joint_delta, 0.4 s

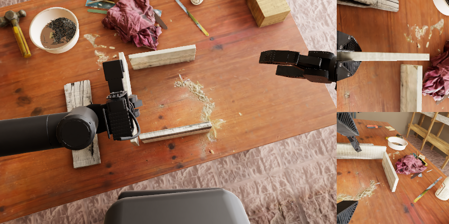R joints -19 -72 9 -99 -146 63 -24, 446 -231 250, 36 73 -58, 7 -64 -77, 108. L joints -70 52 -96 -130 125 -4 83, 405 137 88, 46 8 -88, 17 -99 0, 15. Camera 150 -1 868, 27 2 -96, 0 -100 -2

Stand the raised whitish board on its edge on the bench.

L493492474512491483486485
